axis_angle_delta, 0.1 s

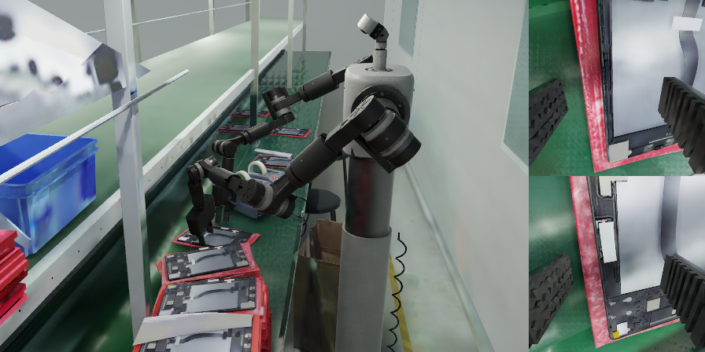R 564 -95 50, 8 27 -96, 28 92 28, 59. L 589 62 53, -7 -27 -96, -22 -93 28, 60. Camera 125 1767 930, 13 -93 -34, -99 -14 0

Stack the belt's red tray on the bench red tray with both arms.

right position: 0.0 0.0 0.0; gripper: 6.0
left position: 0.0 0.0 0.0; gripper: 6.0
